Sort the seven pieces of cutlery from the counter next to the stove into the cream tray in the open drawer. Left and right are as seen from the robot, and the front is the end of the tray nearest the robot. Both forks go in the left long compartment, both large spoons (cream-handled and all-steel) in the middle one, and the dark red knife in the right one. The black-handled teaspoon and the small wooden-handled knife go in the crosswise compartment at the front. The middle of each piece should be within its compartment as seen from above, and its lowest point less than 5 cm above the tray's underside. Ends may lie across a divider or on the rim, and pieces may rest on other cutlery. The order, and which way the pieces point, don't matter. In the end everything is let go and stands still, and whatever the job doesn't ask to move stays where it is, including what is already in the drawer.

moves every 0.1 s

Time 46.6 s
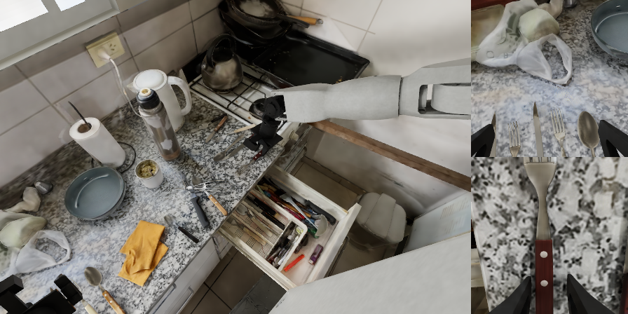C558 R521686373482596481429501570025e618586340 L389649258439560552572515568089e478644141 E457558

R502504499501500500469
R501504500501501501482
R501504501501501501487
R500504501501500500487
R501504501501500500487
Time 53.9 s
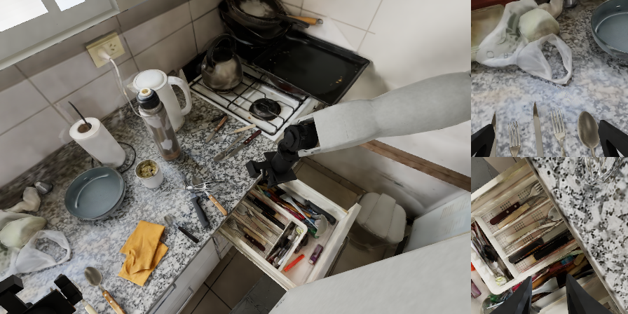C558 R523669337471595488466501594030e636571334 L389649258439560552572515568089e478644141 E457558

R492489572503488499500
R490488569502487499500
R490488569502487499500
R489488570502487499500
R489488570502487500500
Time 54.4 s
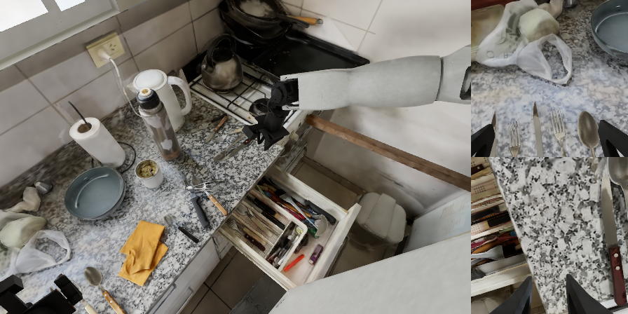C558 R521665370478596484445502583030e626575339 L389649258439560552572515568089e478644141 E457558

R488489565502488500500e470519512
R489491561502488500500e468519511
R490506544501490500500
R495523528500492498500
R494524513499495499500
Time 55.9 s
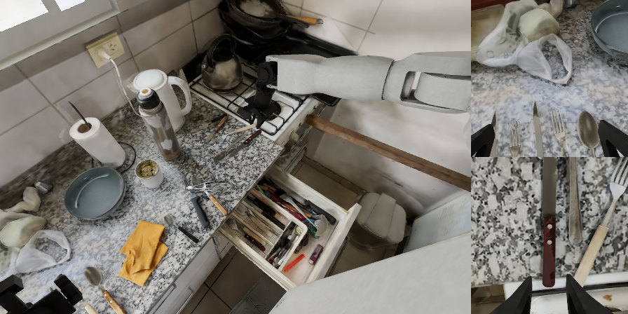C558 R516671394482597481430501571030e610586344 L389649258439560552572515568089e478644141 E457558

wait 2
R499508499
R499517499
R499526499500501500500
R498533495
R497534490
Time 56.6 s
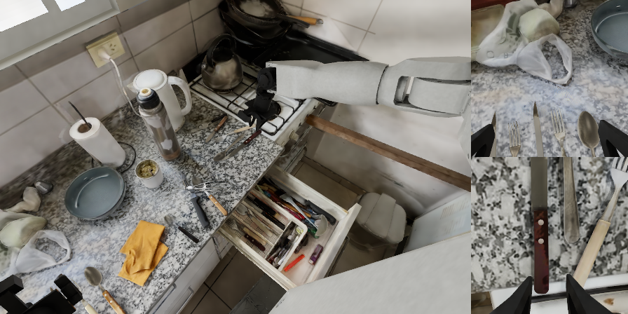C558 R516679396481597483431499572030e608589343 L389649258439560552572515568089e478644141 E457558

R496530490
R496521494
R497516496
R498510497
R499506498
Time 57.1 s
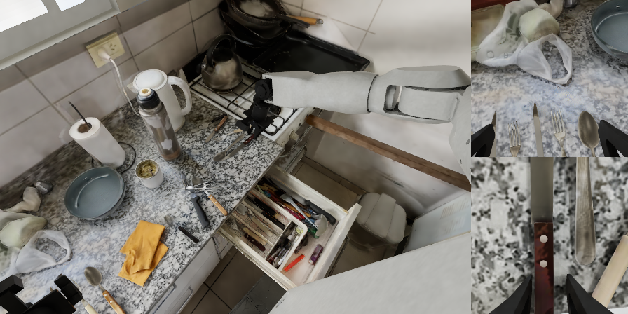C558 R515686394482597482430500572030e605593343 L389649258439560552572515568089e478644141 E457558

R499504498500501501470
R499504498500501501470
R499505498500500500483
R500504498500500500485
R499504498500500500485
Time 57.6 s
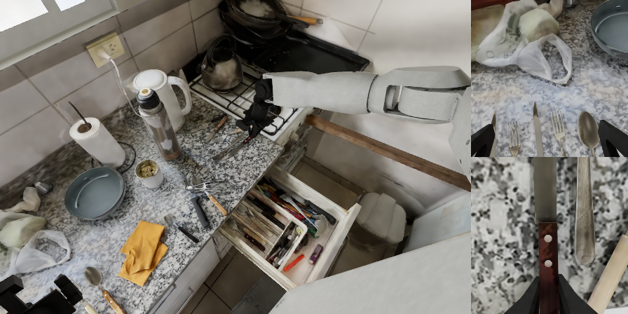C558 R515686394481596482431500572016e605593342 L389649258439560552572515568089e478644141 E457558

R500504498500500500485
R500504498
R500504498
R500504498
R499504498
R499504498
R500504498
R500504498
R499504498
R501494497500502500490
R502484495499503501490
R510469486497507503490
R513474488498506502490
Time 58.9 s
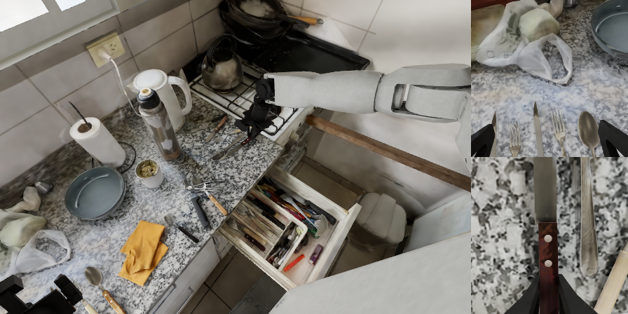C558 R514681389477595480434500575016e609591342 L389649258439560552572515568089e478644141 E457558

R522469489498508503490
R516479493499507502490
R522489473496507503490
R523496477497507502490
R528500462495508503490
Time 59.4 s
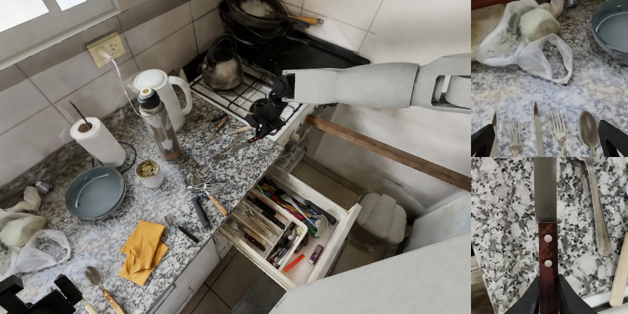C558 R521673381467592481445498584016e624581338 L389649258439560552572515568089e478644141 E457558

R526500471497508502490
R531501465497510502490
R525501472498509501490
R527500462497510502490
R522501471497509501490
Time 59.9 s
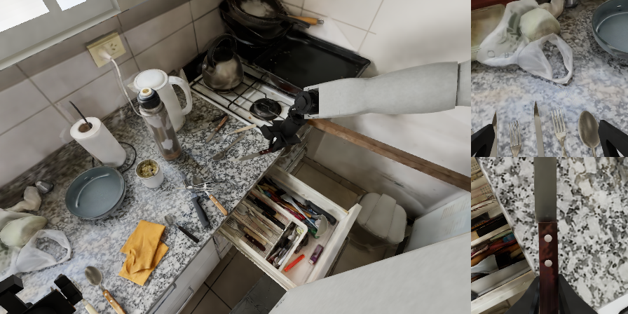C558 R531674367459590484461498592016e636570333 L389649258439560552572515568089e478644141 E457558

R527504458497512501490
R520504471499510500490
R526506453497513499490
R531508447499519500490
R534509432498522500490
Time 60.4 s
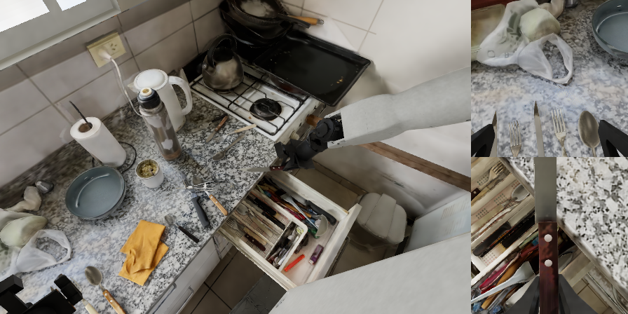C558 R542678348453588497488497599016e644558328 L389649258439560552572515568089e478644141 E457558

R540512428496522499490
R536511432498522500490
R524519442498523498490
R514528448496524495490
R499536461495522494490
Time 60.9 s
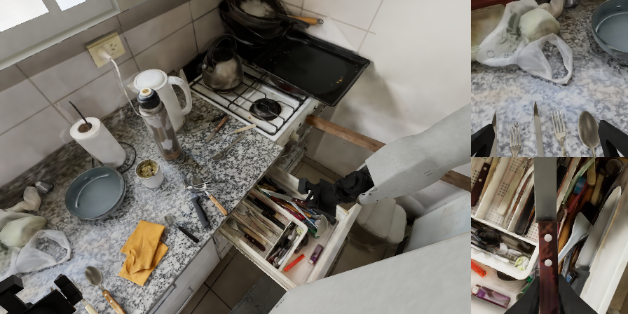C558 R558690321462591515531498595016e647556325 L389649258439560552572515568089e478644141 E457558

R493525475495512497490
R489527481496511497490
R495519491498510496490
R490525494498512495490
R487516491497507498490e496528493
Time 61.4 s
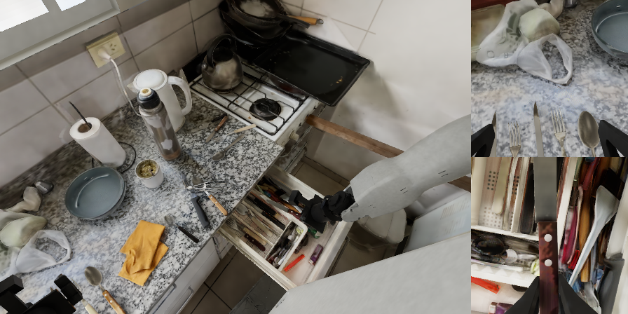C558 R554702316472594517549499587016e644573325 L389649258439560552572515568089e478644141 E457558

R481521493497510497490e493538490
R488516492497507498490
R486518500496506496490
R472515508496505497490
R460512519497506498490
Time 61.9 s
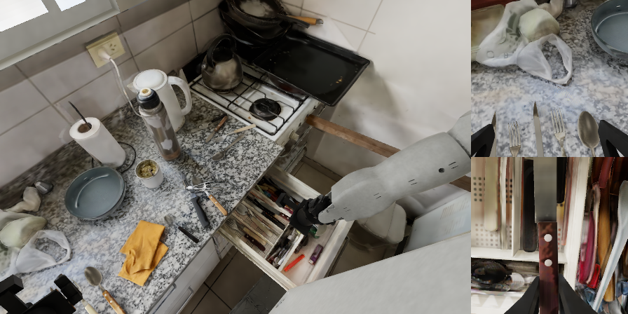C558 R547711317481597515559499581016e639588322 L389649258439560552572515568089e478644141 E457558

R450507528500505501490
R463512520499504501490
R476519511
R488519503
R495517499e494516491
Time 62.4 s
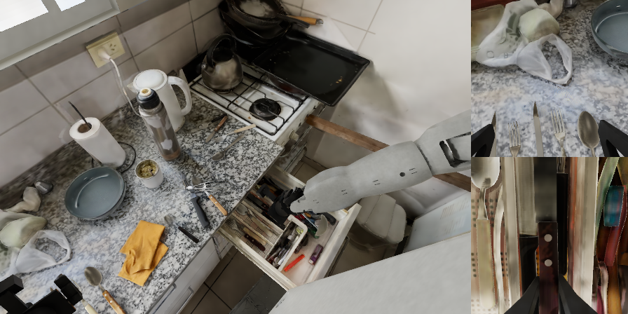C558 R533718326481597517563499577016e631601321 L389649258439560552572515568089e478644141 E457558

R497508498e498509493
R499503497
R501500495
R499498499
R499498499
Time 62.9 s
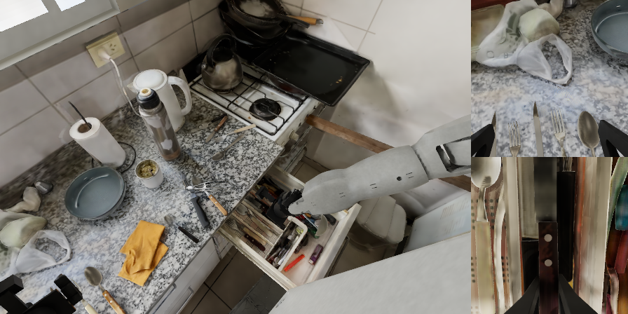C558 R533720325480597516563500577016e631603320 L389649258439560552572515568089e478644141 E457558

R499498500
R499498500
R499498500
R500498499
R500498499
hold
hold
hold
hold
hold
hold
hold
R500498501
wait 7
R500498500500500499514
R500498500500500499511
R500499500500500500509
hold
hold
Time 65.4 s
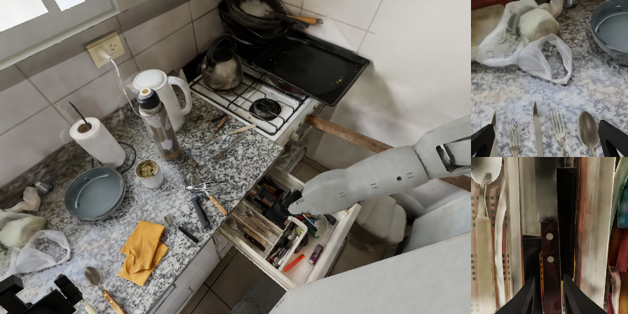C558 R533720325481597516563500578025e631603320 L389649258439560552572515568089e478644141 E457558

R500498500
R502489498
R504481497
R506467495500499500505
R512458499501497500506
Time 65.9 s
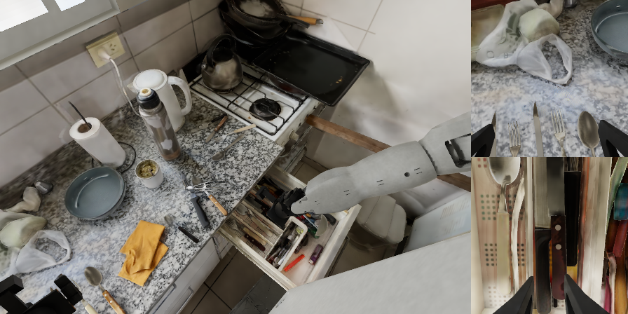C558 R533712323480597515562501578028e633597321 L389649258439560552572515568089e478644141 E457558

R513452504501488501500
R513452509501479502500
R513452516502475502500
R512451522503474503500
R511451521503473503500
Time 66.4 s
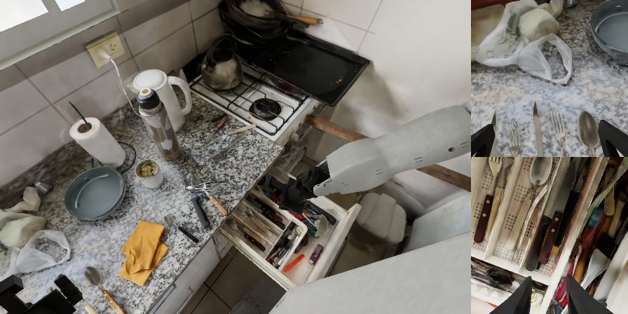C558 R538690325470595505528503596030e641575327 L389649258439560552572515568089e478644141 E457558

R511452519503473503500
R506455524503474502500
R500456531503474502500
R485464545504476501500
R474472554504478499500
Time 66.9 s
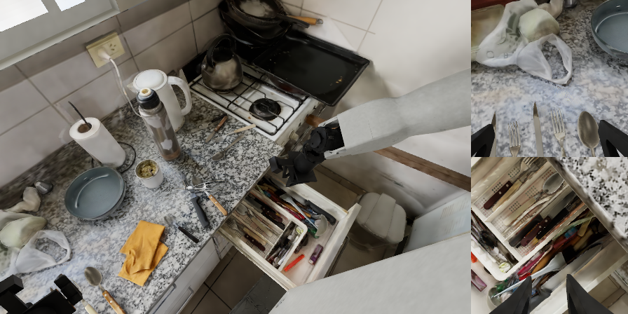C558 R538671339468595493481501598030e643559330 L389649258439560552572515568089e478644141 E457558

R464482558503481499500
R458486556502483499500
R456489556502484499500
R456488553502484500500
R468490535501490501500e474531508
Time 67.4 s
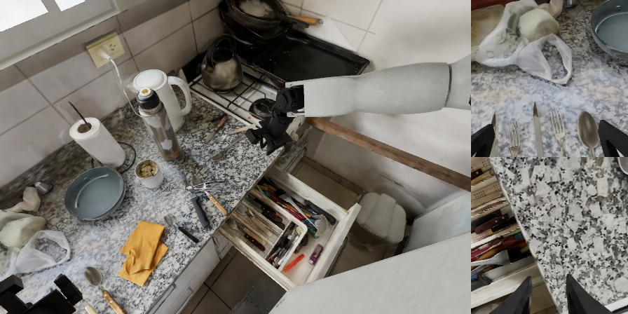C558 R521666365475596487452500588030e630576336 L389649258439560552572515568089e478644141 E457558

R469488535501491501500e471528508
R483497518500493500500
R481500529500491498500
R481494521500492500500
R471490536502490500500
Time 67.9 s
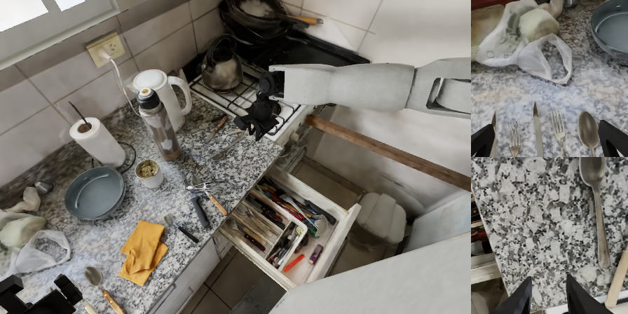C558 R513665377480596483440501580030e618586339 L389649258439560552572515568089e478644141 E457558

R465488542502487500500
R469499542502489500500
R470510530501491502500
R483516514500494500500
R495520505499497499500
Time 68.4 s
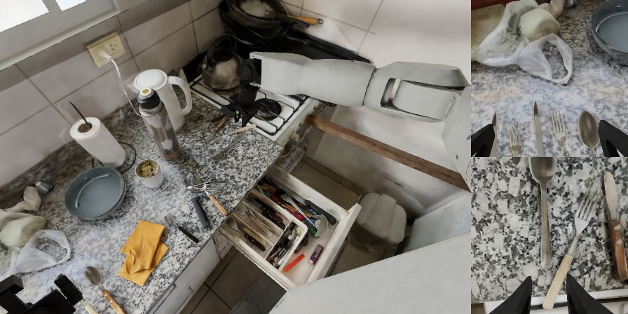C558 R502668392482597482428499569030e601593344 L389649258439560552572515568089e478644141 E457558

R497509500
R499502500
R501498502
R501498502
R501498501
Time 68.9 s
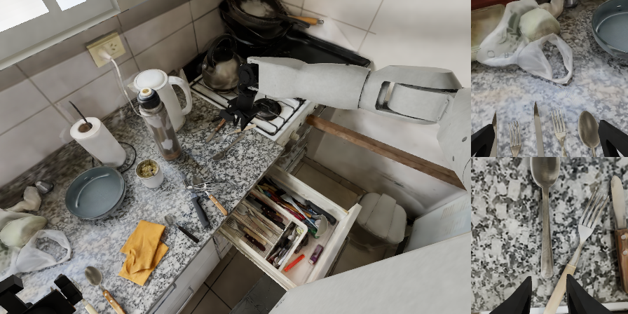C558 R501670392482597481427500568030e599595344 L389649258439560552572515568089e478644141 E457558

hold
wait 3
R497507496500499500500
R494516493
R492526489500498499500
R490534484
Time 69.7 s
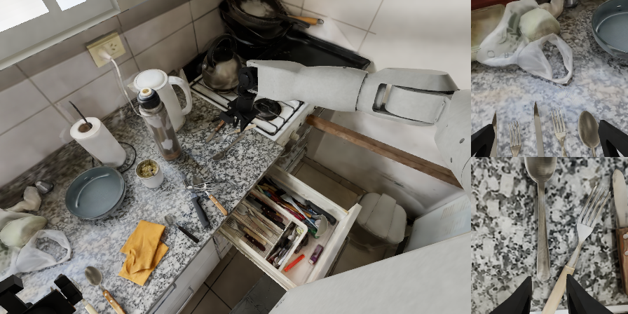C558 R500675392482597483427499568030e598597343 L389649258439560552572515568089e478644141 E457558

R489534482
R492529487
R495521493
R497517495
R499509498
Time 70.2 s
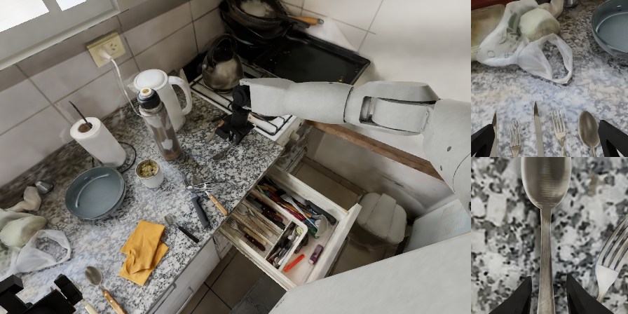C558 R497686387483597481426500567030e593602341 L389649258439560552572515568089e478644141 E457558

R499506499
R502505500500500500469
R502505499500500500469
R500504500501500500482
R501504499501500500487
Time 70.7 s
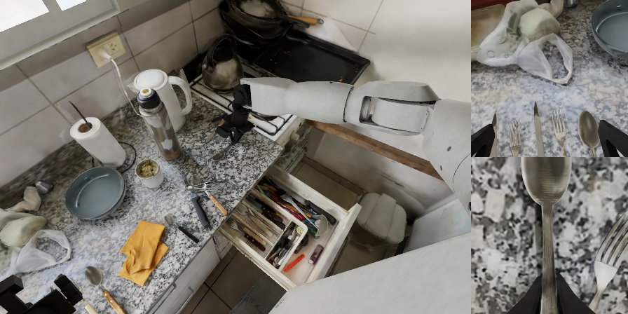C558 R497686387482596480426500567014e594602341 L389649258439560552572515568089e478644141 E457558

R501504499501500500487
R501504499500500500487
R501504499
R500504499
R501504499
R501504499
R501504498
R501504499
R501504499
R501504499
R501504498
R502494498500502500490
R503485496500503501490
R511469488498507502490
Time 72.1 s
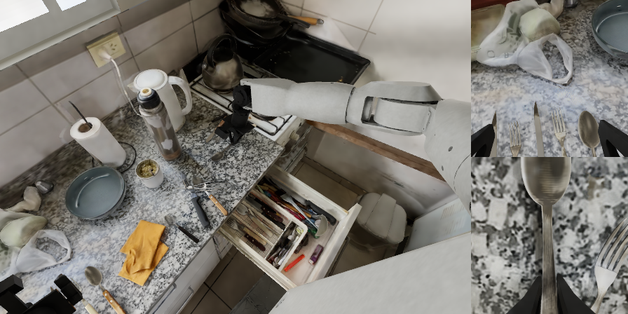C558 R496684384480596480427499569009e596601341 L389649258439560552572515568089e478644141 E457558

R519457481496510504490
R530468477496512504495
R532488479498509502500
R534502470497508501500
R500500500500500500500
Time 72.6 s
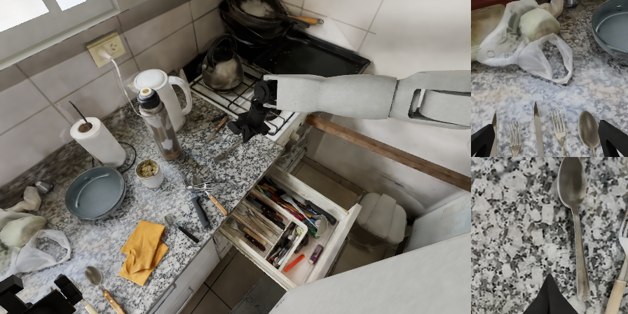C558 R508675375472594480440499580000e615593338 L389649258439560552572515568089e478644141 E457558

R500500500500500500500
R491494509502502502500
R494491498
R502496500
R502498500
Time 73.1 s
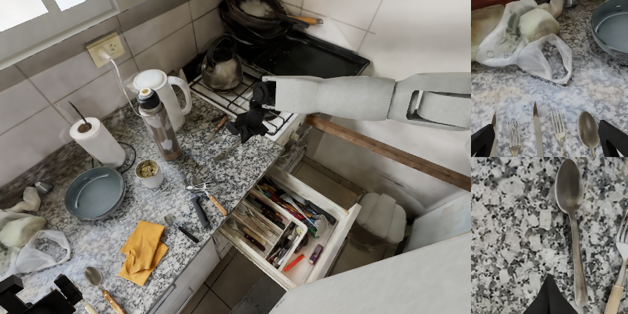C558 R505674377469593482440496580000e614594338 L389649258439560552572515568089e478644141 E457558

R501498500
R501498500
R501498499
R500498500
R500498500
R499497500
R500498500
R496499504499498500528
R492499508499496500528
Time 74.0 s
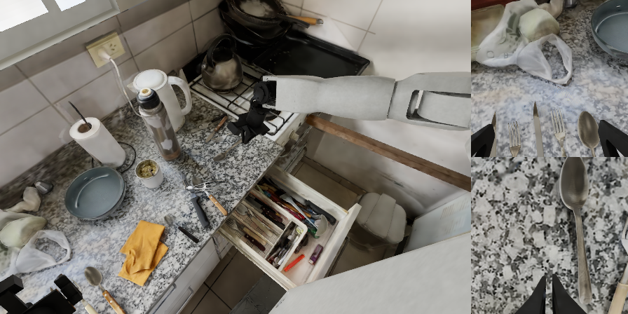C558 R507674378472594480439498579014e613594338 L389649258439560552572515568089e478644141 E457558

R486499515499494500522
R478497516498493500505
R479496513498494500500
R482496511499496501500
R490497505
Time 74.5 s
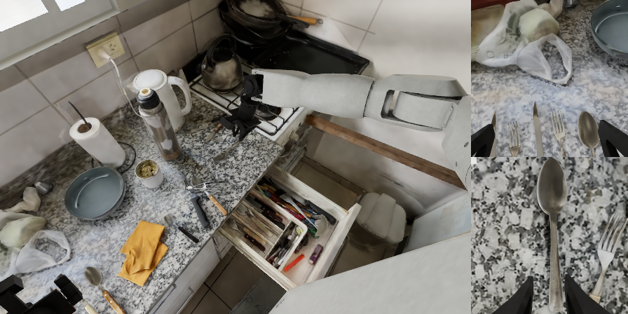C558 R499675383474593475432501573027e603598341 L389649258439560552572515568089e478644141 E457558

R496498503
R500498502
R499497501
R499497501
R499497501
R500498501
R500498500
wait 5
R499505500500499500500
R497512500501497501500
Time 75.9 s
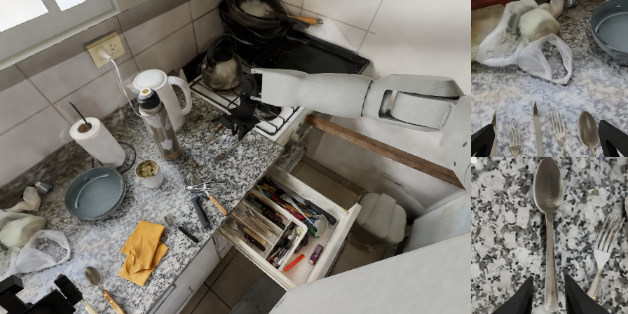C558 R500676384474593475431500573027e602598341 L389649258439560552572515568089e478644141 E457558

R496518498
R493521495500498501500
R492520493
R493521492
R496517493
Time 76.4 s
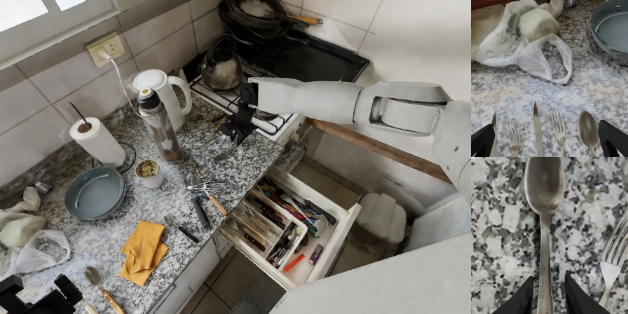C558 R497684384474593475430499571027e598602340 L389649258439560552572515568089e478644141 E457558

R497513494
R498508497
R499505498
R499504498500500500472
R499504498500500500472
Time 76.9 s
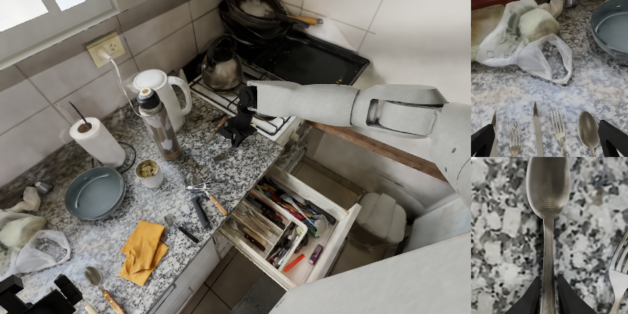C558 R497686383474593474429500571014e597603339 L389649258439560552572515568089e478644141 E457558

R499504499500500500485
R499504499500500500488
R499504499501500500488
R499504498501500500488
R499504498
R499504498
R499504498
R499504498
R500503498
R500504498
R500504498
R500504498
R500503498
R500496498
R500490498
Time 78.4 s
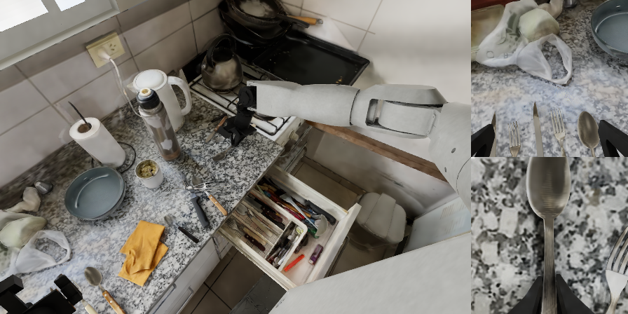C558 R497686383474593475429499570013e598603340 L389649258439560552572515568089e478644141 E457558

R501483498499501500490
R502476499
R506467498497504502490
R509460498496507504490
R521467486497510504490
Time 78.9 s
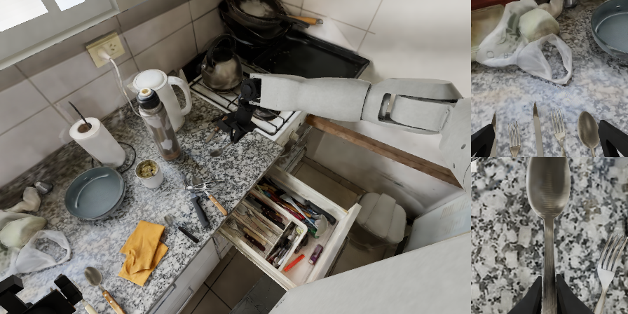C558 R496674380468591474434498575013e604598339 L389649258439560552572515568089e478644141 E457558

R534480474497511503490
R542493464497510501490
R539502467497508499490
R534500471498508500490
R527496476498507500490
